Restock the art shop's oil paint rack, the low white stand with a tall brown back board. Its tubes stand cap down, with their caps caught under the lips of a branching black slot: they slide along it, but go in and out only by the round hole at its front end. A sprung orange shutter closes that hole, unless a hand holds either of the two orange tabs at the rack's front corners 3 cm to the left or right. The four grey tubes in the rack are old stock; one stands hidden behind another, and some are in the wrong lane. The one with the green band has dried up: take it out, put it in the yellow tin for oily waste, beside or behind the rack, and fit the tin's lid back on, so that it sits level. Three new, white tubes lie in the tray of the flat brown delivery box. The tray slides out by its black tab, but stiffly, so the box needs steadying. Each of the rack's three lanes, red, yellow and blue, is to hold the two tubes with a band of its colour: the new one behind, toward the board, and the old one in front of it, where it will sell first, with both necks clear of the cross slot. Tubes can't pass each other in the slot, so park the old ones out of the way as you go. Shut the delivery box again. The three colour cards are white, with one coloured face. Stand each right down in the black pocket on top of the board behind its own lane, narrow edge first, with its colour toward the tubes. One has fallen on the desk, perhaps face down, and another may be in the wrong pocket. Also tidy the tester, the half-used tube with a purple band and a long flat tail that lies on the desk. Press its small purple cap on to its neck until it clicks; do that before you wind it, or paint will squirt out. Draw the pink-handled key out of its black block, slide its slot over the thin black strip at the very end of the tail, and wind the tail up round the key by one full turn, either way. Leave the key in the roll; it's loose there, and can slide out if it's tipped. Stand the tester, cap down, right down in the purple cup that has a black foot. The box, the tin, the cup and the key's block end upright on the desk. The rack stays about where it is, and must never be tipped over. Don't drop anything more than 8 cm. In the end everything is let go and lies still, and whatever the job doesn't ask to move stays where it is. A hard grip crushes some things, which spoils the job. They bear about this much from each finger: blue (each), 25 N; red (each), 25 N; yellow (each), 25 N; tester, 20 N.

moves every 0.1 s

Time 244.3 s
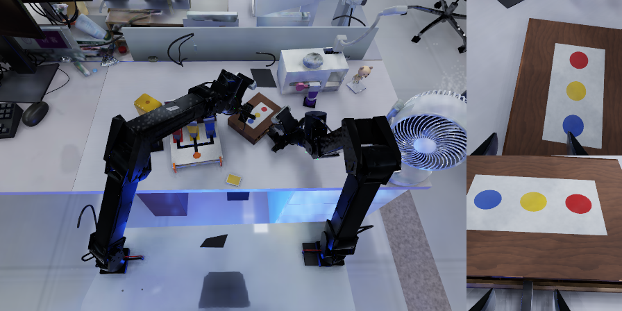C561 R540703387439554558568499573040 L511682395536576554583500444047

L486452502509492495500
L484458501508491496500
L477461496507488497500
L472455494509486497500
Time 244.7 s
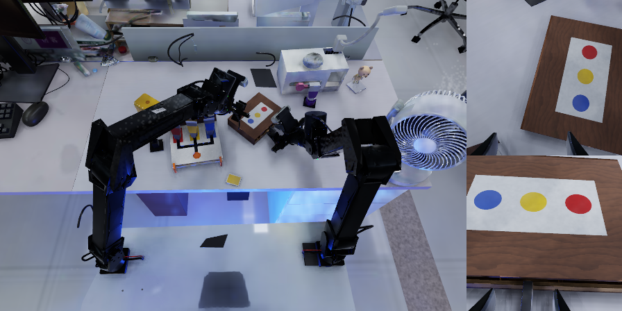C561 R540703387439554558568499573040 L504675390530576558588502452047

L482459501509490496500
L479466500509489495500
L471472496509486496500
L466466496511483496500
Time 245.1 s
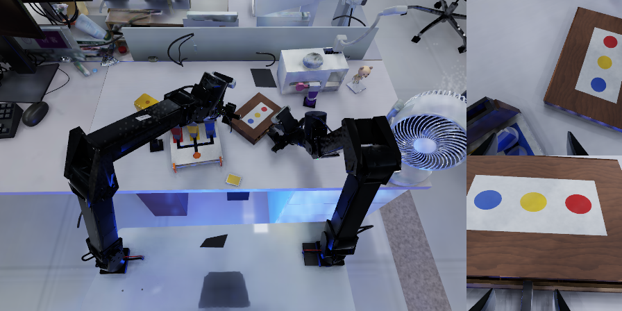C561 R540703387439554558568499573040 L494671384521575563593504464047

L465468500512481495500
L464476500512480494500
L471479503511483495500
L472480508513482494500
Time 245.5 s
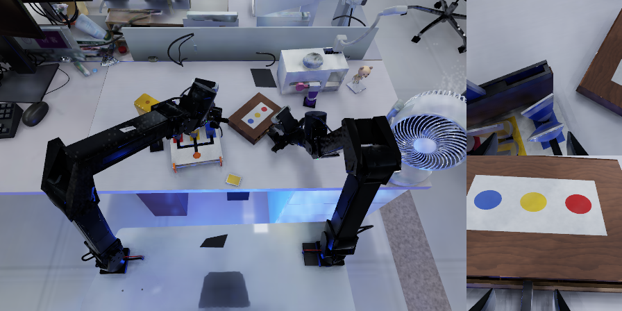C561 R540703387439554558568499573040 L483671380509572569598506482047

L469482510515479494500
L469482515515476494500
L474478520516475493500
R502494499 L482478526515481493500
